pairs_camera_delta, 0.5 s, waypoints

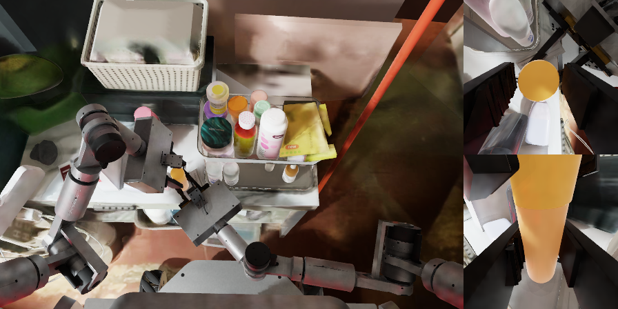R -132 64 901, -62 -61 48, 77 -60 23, 29. L -132 46 848, 34 36 87, -8 93 -36, 47. Camera 933, 0 -37 -93

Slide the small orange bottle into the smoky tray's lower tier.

R: rotation rx=+0.1 ry=+0.1 rz=+0.0 grip=-7 | L: position x=-5 y=-18 z=-49 rotation rx=+9.5 ry=+2.1 rz=+1.6 grip=-1
